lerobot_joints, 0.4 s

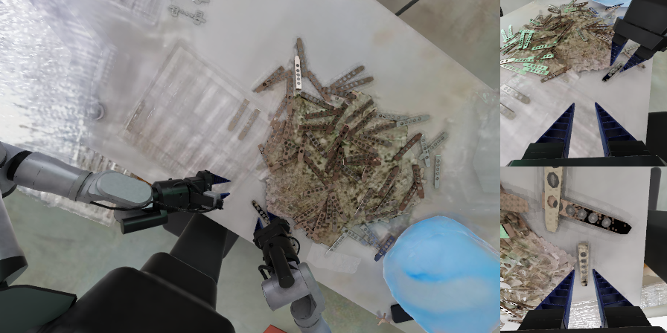R joints -13 -51 37 -134 -43 84 79, 214 -144 24, 6 17 -98, -94 35 0, 37. L joints -38 66 -79 -135 3 33 43, 251 25 74, 36 -68 -64, -89 -46 0, 42. Camera 449 70 756, -15 -10 -98, 54 -84 0
{"right_j1.pos": -13.3, "right_j2.pos": -51.1, "right_j3.pos": 37.1, "right_j4.pos": -134.2, "right_j5.pos": -42.5, "right_j6.pos": 83.7, "right_j7.pos": 79.4, "right_grip.pos": 35, "left_j1.pos": -38.3, "left_j2.pos": 66.4, "left_j3.pos": -79.3, "left_j4.pos": -134.8, "left_j5.pos": 2.8, "left_j6.pos": 32.7, "left_j7.pos": 42.8, "left_grip.pos": 40}

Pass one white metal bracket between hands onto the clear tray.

{"right_j1.pos": -12.5, "right_j2.pos": -50.6, "right_j3.pos": 38.1, "right_j4.pos": -132.5, "right_j5.pos": -41.1, "right_j6.pos": 82.0, "right_j7.pos": 78.5, "right_grip.pos": 0, "left_j1.pos": -38.3, "left_j2.pos": 66.4, "left_j3.pos": -79.3, "left_j4.pos": -134.8, "left_j5.pos": 2.8, "left_j6.pos": 32.7, "left_j7.pos": 42.8, "left_grip.pos": 40}
